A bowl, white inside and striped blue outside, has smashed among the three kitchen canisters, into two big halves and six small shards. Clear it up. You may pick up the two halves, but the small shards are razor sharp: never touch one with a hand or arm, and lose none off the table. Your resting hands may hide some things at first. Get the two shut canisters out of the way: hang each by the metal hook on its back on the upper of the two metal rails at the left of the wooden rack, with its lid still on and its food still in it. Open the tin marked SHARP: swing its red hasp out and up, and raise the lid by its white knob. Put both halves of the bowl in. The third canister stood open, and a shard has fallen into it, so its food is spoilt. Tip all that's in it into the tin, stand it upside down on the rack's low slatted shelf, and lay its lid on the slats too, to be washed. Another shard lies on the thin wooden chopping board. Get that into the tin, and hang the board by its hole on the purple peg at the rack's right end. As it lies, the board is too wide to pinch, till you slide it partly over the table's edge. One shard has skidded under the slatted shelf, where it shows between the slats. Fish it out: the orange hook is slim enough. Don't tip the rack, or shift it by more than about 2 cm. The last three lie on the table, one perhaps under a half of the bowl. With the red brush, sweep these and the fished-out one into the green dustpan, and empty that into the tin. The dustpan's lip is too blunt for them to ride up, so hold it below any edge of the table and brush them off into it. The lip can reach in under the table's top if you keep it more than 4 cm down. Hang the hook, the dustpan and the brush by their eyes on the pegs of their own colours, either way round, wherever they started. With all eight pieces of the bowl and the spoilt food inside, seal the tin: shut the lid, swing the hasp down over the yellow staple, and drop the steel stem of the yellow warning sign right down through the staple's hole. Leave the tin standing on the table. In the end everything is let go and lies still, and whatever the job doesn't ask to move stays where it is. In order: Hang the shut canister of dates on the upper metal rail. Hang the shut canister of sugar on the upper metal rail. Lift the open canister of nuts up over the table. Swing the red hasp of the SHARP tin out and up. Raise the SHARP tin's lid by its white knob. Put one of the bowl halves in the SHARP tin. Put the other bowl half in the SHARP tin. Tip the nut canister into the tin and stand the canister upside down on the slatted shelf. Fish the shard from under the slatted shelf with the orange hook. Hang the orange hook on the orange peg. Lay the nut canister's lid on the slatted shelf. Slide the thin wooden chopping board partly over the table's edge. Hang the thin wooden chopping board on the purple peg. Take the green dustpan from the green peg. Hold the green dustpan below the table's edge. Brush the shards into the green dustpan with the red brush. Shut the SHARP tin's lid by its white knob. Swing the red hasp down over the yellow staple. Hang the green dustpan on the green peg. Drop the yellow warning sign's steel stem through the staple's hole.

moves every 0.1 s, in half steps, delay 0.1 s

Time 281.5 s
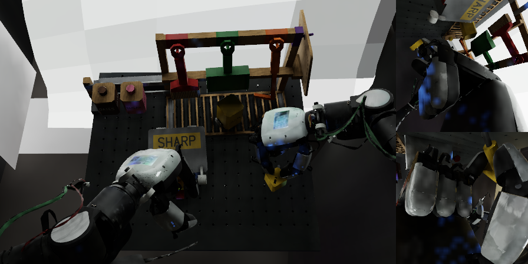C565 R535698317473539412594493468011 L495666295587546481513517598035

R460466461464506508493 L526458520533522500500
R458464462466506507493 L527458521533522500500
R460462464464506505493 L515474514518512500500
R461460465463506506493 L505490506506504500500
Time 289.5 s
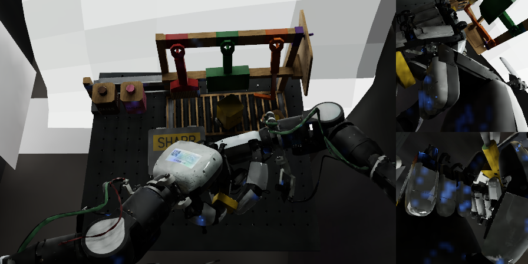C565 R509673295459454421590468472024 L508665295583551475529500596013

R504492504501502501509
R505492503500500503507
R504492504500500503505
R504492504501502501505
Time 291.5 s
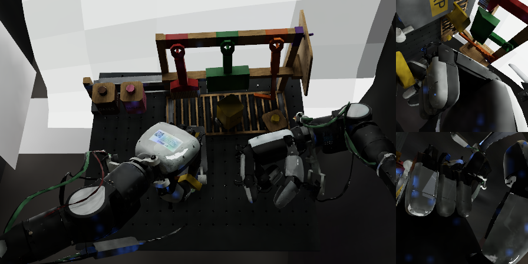C565 R526675299464440428593471478028 L491678309566570474539498592013

R505490503 L482514513503504506491
R504490504 L482514513503502506491
R504492504 L484512512503502506491
R505492503 L485510511503502506491
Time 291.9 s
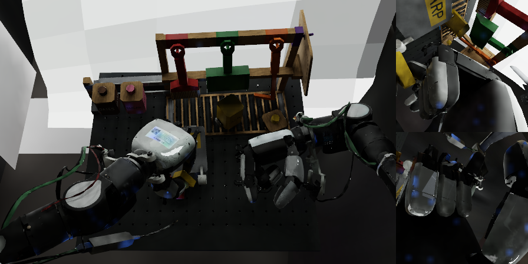C565 R526675299464440428593471478028 L489680311563573473541498591013

R505490503 L490510509
R504490504 L490510509501502504491
R504490504 L488510508
R505492503 L491508505
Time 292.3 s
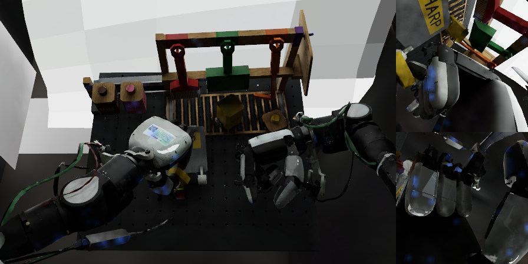C565 R526675299464440428593471477028 L486682313560575474542498591013

R505492503 L494506503
R504490504 L499502501
R504490504
R505492503
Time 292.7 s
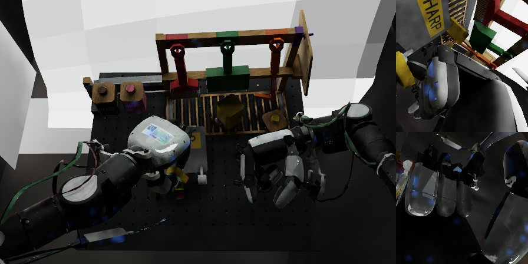C565 R526675299464440428593471477028 L486682313560575473542498591013

R505492503
R504490504
R504490504
R505492503
R505492503
R504490504
R504490504
R504492504
R505492503
R505490503 L500506503500500503491
R504490504 L501512507
R504490504 L503516506
R505492503 L501520501
R505492503 L500520500
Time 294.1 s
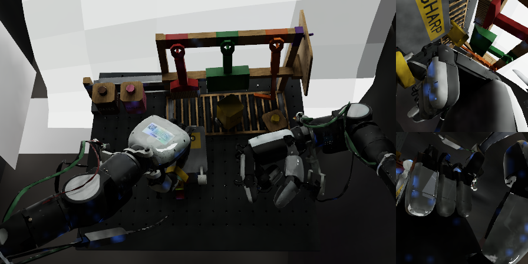C565 R526675299464440428593471477028 L486685315560576474542498591013

R504490504 L499518499
R504490504 L501518499
R505492503 L500518500
R505492503 L500518500500502503491
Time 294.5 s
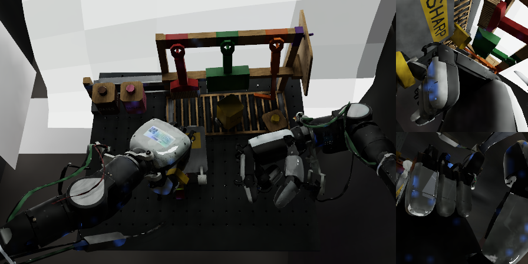C565 R526675299464440428593471477028 L486688314560576474542498591013

R505490503 L499518499
R504490504 L500510500
R504492504 L500506500
R505492503
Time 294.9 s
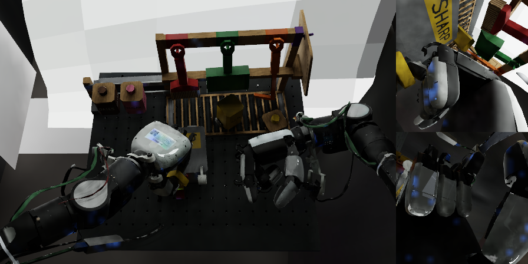C565 R526675299464440428593471477029 L486690314559576473542499591013

R505490503
R504490504
R504492504
R505492503
R505490503
R504490504
R504490504
R505492503
R505492503
R504492504
R504490504 L500500500500500500525
R505490503 L500500500500500500525
R505492503 L500500500500500500515
R504492504 L500500500500500500511
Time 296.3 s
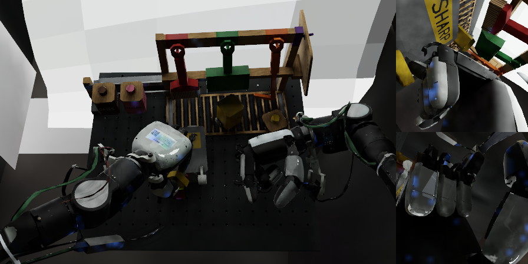C565 R526675299464440428593471477029 L486690314559576473543499590024

R504490504 L500500500500500500507
R505490503 L500500500500500500506
R505492503 L500500500500500500505
R505492503
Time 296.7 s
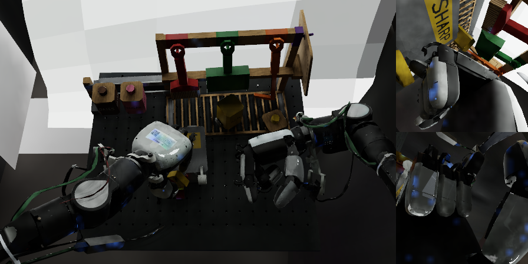C565 R526675299464440428593471477029 L486690314559576473543499590027

R505490503
R504490504 L484480506
R504490504 L469458514
R505492503 L452444521499492496500
R504492502 L435444523500486494500
R503490503 L424458514502482496500
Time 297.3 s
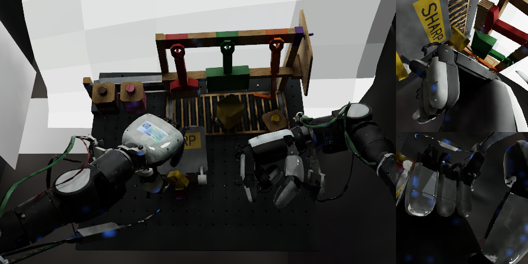C565 R526675299464440428593471477029 L479683317557577473543500590027

R504490504 L422468508504480496500
R505492503 L425476503504482499500
R505492503 L445482501503486500500
R505490503 L455484497501488499500
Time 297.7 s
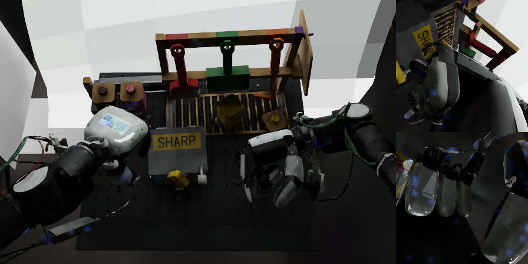C565 R526675299464440428593471477029 L465678318561577482531498595027

R504490504 L459486496503490500500
R505490503 L465488494503490497500
R505492503 L468490497501492499500
R505492503 L470492497503494503500
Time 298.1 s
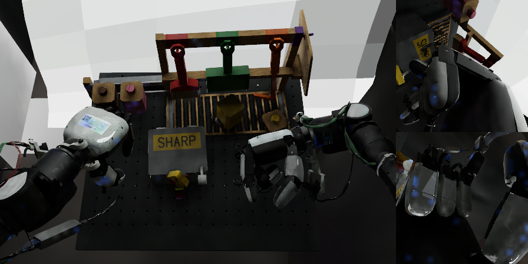C565 R526675299464440428593471477029 L458677317561578486527496596027

R504490504 L480492496501494499500
R504490504 L485492498
R505490503 L485492498501496499500
R505492503 L485492498
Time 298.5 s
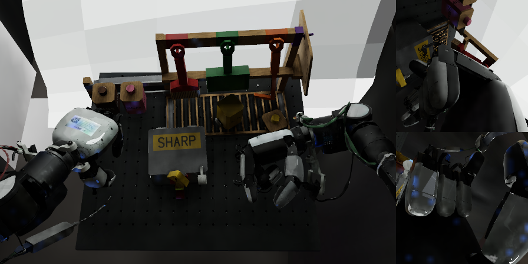C565 R526675299464440428593471477029 L455676317562578488524496597027

R505492503 L483492499501494499500
R504490504 L489494499
R504490504 L494496500
R505490503
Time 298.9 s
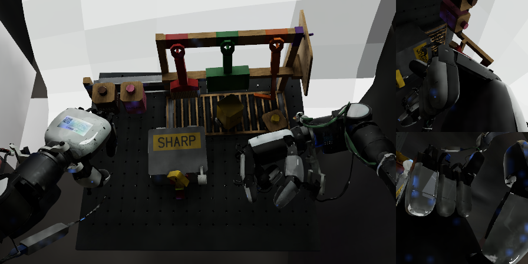C565 R526675299464440428593471477029 L453675317562578490522495598027

R505492503
R505492503
R505490503
R504490504
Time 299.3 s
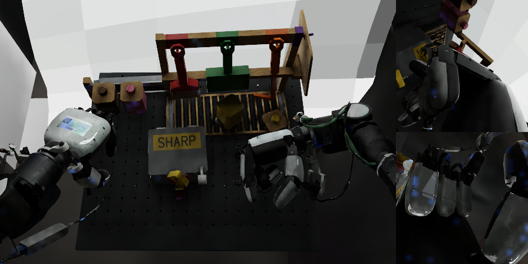C565 R526675299464440428593471477029 L453675317562578490522495598027

R504490504
R505492503
R505492503
R505490503
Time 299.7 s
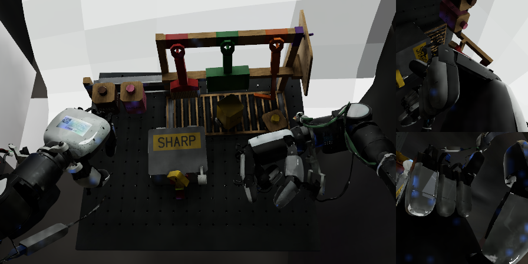C565 R526675299464440428593471477029 L453675317562578490521495598027

R504490504
R504490504
R505492503
R505492503
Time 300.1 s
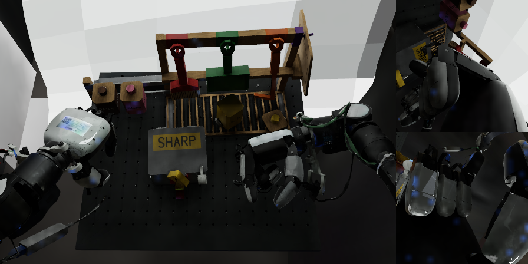C565 R526675299464440428593471477029 L453675317562578490521495598027

R505490503
R504490504
R504490504
R505492503
R505492503
R505490503
R504490504
R504490504
R505492503
done
